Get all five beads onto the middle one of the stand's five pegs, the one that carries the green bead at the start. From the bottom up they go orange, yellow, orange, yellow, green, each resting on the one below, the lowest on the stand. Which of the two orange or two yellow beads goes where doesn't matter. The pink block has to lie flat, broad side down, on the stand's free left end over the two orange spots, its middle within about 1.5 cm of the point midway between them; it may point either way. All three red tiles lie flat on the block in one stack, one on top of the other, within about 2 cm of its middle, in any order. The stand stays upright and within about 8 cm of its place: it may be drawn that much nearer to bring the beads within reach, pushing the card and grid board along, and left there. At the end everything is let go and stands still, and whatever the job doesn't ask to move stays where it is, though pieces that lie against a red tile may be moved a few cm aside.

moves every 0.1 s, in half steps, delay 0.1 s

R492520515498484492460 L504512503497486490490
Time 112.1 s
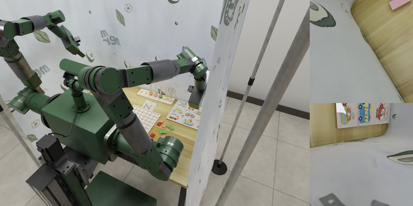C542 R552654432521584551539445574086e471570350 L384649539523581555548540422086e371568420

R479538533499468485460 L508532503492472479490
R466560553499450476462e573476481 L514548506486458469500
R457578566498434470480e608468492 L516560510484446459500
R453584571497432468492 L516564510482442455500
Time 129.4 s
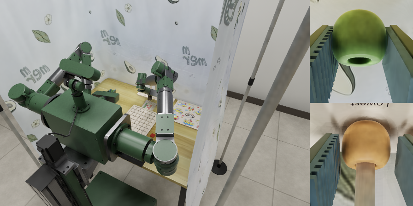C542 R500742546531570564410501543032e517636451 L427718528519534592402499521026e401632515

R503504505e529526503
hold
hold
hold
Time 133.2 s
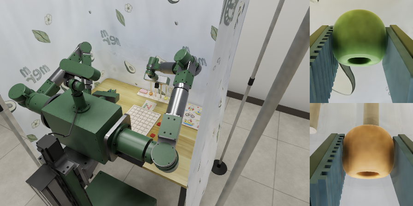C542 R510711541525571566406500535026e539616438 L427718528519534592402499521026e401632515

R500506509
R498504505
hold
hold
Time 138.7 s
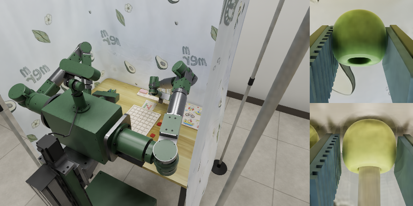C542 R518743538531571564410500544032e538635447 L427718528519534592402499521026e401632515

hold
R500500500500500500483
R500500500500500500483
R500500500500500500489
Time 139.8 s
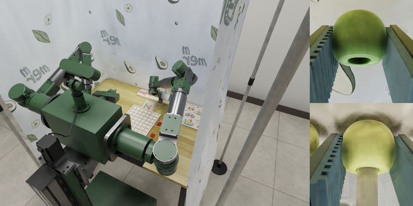C542 R518741538531571563410500544026e538634446 L427718528519534592402499521026e401632515

R504422503
R504414504
R504412504
R504412504
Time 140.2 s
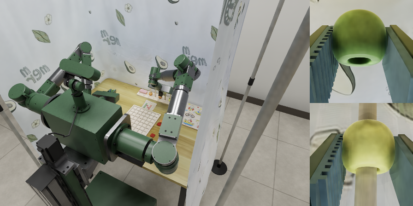C542 R518725538531571563410501544026e540623442 L427718528519534592402499521026e401632515

R504412504e493442472
R496430500500498500490e489448474
R487446496502494499490
R470466490502486499490
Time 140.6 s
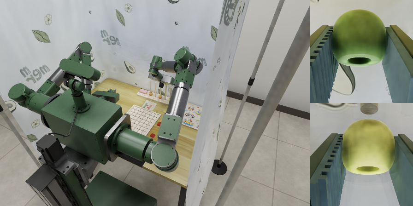C542 R518708539531571564410501543026e539613436 L427718528519534592402499521026e401632515

R454482485500480500490
R463502494500484500490
R476516505500492500490
R487520509
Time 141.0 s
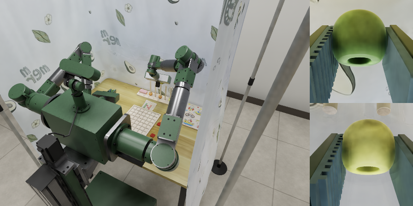C542 R510706537523571567405500532026e539610434 L427718528519534592402499521026e401632515

R491520509
R495514507
R497510504
R499504503
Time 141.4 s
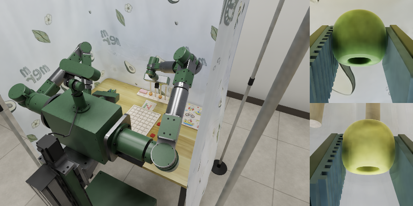C542 R509709538523571567405501531026e538612436 L427718528519534592402499521026e401632515

hold
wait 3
R501504506
R500508513
R500508513
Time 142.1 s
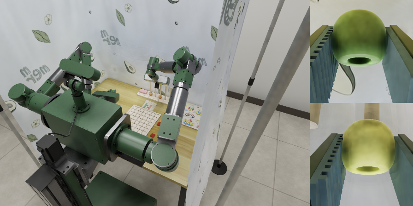C542 R509710540523571567405500532026e538613437 L427718528519534592402499521026e401632515

R499508512
R500506509
R498504505
hold
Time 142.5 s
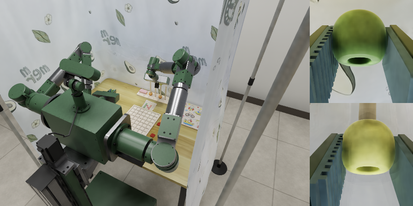C542 R509711542523571567405500532026e537615438 L427718528519534592402499521026e401632515

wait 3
R502504499
R503508501
R501512502
R500518500
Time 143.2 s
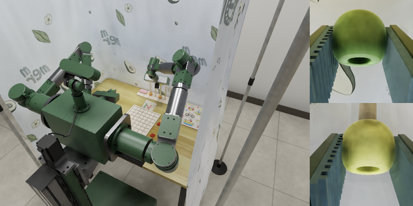C542 R509713542523571567405501531026e537616439 L427718528519534592402499521026e401632515

R499532498
R497546499
R497560499
R497572499
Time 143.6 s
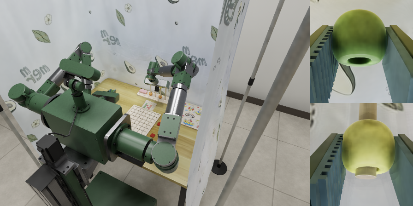C542 R509720542523571567405501532026e536621441 L427718528519534592402499521026e401632515

R497568499
R497562499
R497546499
R498534496
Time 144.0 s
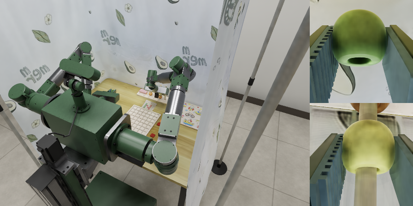C542 R509734542523571567405501531026e535628445 L427718528519534592402499521026e401632515

R500516500
hold
hold
hold
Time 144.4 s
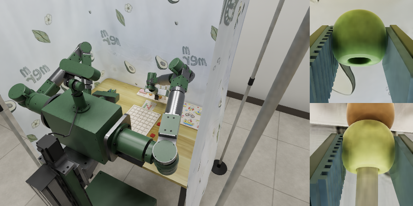C542 R509737542523571567405501532026e535631446 L427718528519534592402499521026e401632515

hold
R500500500500500500514
R500500500500500500506
R493496477
R486492454
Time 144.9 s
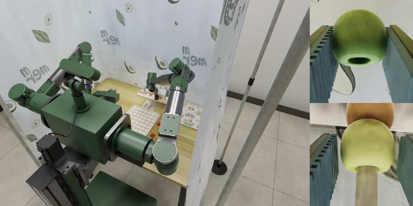C542 R508737541523571567405501531034e535630446 L427718528519534592402499521026e401632515

R478490453
R474488462
R457490486500502500500e480502505
R443492511e467518514
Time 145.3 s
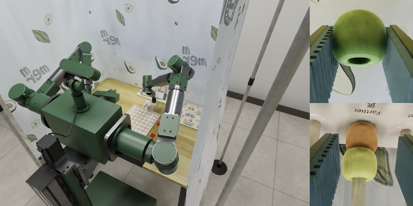C542 R503735533523571567405501532033e532626445 L427718528519534592402499521026e401632515

R437494521500504500500
R434496524500506500500
R452502524
R471512522
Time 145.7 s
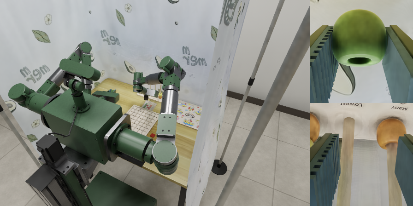C542 R490733537525570567406500535033e524630448 L427718528519534592402499521026e401632515

R487516518e504544512
R496518515e516546510
R501516511
R501510506
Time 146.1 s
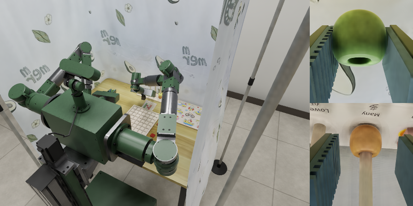C542 R487737541525571566406500535033e523637450 L427718528519534592402499521026e401632515

R501504502
Re507512501
Re507512501
hold
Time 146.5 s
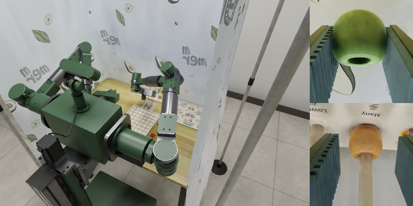C542 R487737542525571566406500535033e524639451 L427718528519534592402499521026e401632515

hold
hold
hold
R505508513
R509514527
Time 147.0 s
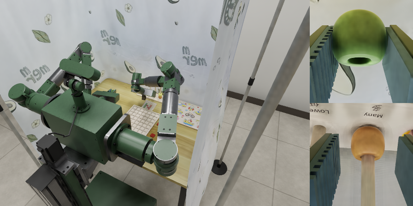C542 R487738542525571566406500535033e524640451 L427718528519534592402499521026e401632515

R510516529
R509516527
R507516523e509540504
R508514521e513540504
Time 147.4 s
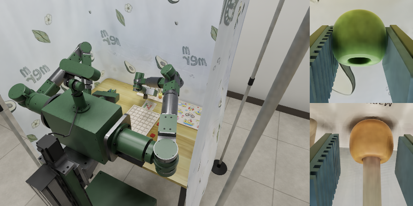C542 R489741548525570566406501535033e524645452 L427718528519534592402499521026e401632515

R505512515
R507508510
R503504505
hold
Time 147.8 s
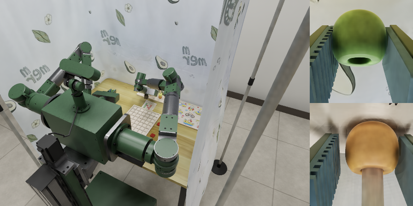C542 R491743551525571566406501535033e525650452 L427718528519534592402499521026e401632515

hold
hold
R500500500500500500482
R500500500500500500482
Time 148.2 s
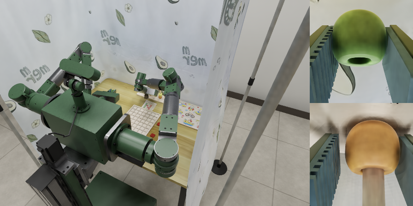C542 R491743551525571566406501535029e525650452 L427718528519534592402499521026e401632515

R499500498500500500489
R500500500500500500489
R500500500500500500489
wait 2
R501478502
R501456502
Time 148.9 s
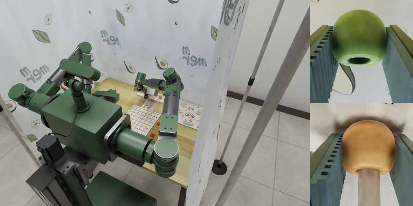C542 R491743551525571566406501535026e525649452 L427718528519534592402499521026e401632515

R500432504
R503412505
R502406504
R501406506
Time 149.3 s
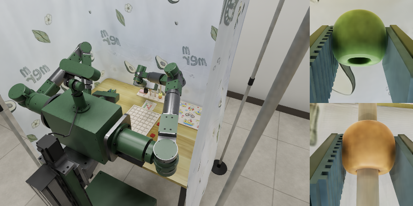C542 R491728552525571566406501535026e526641451 L427718528519534592402499521026e401632515

R503410505
R502412504
R512436492500502500490
R521458480500504500490
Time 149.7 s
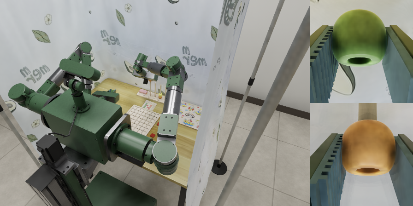C542 R491709552525571566406501535026e528630447 L427718528519534592402499521026e401632515

R540476460502508499490
R556490443502510499490
R560494441500510500490
R556494443500510500490
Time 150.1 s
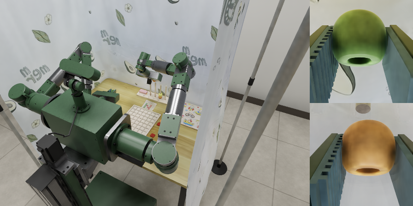C542 R500705543528571564408500540026e535623443 L427718528519534592402499521026e401632515

R542504463500506500490
R529514481500504500490
R513522495
R504524504
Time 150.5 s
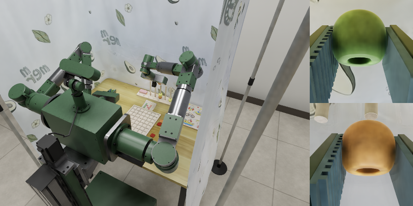C542 R508706536532571563410500544026e541620439 L427718528519534592402499521026e401632515

R500518504
R499512503
R498506501
hold
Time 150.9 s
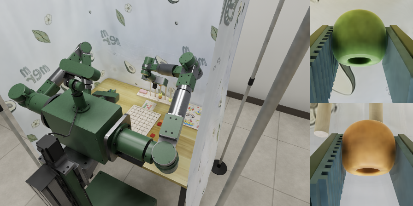C542 R508709537532571563411500545026e542622440 L427718528519534592402499521026e401632515

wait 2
R503504514
R505510527
R502510521
R501508515
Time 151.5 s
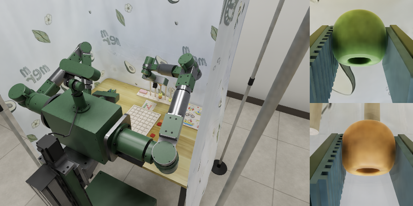C542 R509711540532571563411500545026e541624441 L427718528519534592402499521026e401632515

R501504511
R501504506
hold
hold
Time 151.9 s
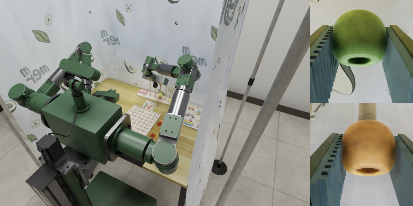C542 R509712542532571563411500545026e540626442 L427718528519534592402499521026e401632515

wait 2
R500502500
R499506498
R500512500
R500516500
R499534498
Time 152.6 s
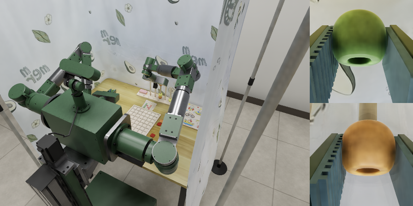C542 R509713542532571563411500545026e540627443 L427718528519534592402499521026e401632515

R497552499
R497564499
R497568499
R497554499
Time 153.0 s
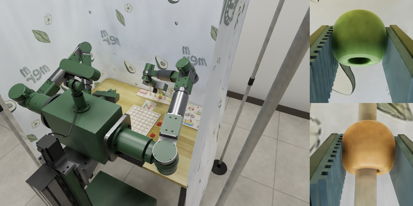C542 R509723542532571563411500545026e539632445 L427718528519534592402499521026e401632515

R497538499e488516508
R500518500e491504505
hold
hold
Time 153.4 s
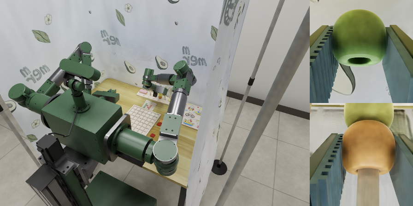C542 R509731542532571563410501545026e538636447 L427718528519534592402499521026e401632515

hold
R499500498500500500514
R500500500500500500506
R489496479
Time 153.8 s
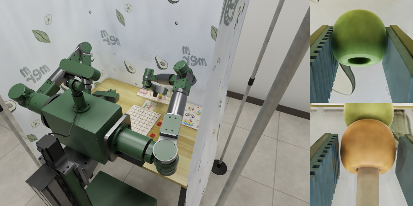C542 R509731542532571563411501545034e538636447 L427718528519534592402499521026e401632515

R478492457
R484492450
R493494450499502498500
R520502454499510498500
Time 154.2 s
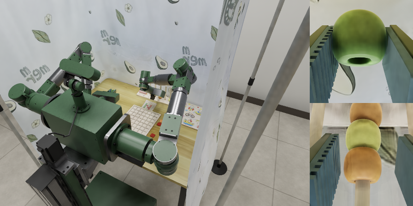C542 R504731533532571563411500545032e538633446 L427718528519534592402499521026e401632515

R547508460500516500500
R560510463500516500500
R562512467500516500500
R546516481500512500500e507494496
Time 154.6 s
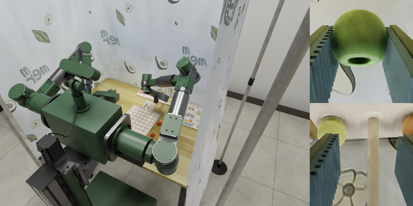C542 R512732525537571560415500553032e541631444 L427718528519534592402499521026e401632515

R535518494500508500500e498500501
R522518504
R512518510
R506514508
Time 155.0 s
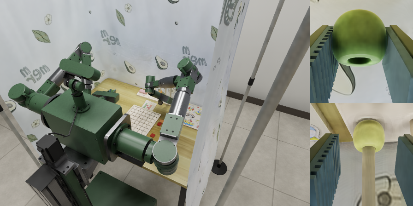C542 R521735524542571557419500559032e543631443 L427718528519534592402499521026e401632515

R503508505
R501504502
hold
hold
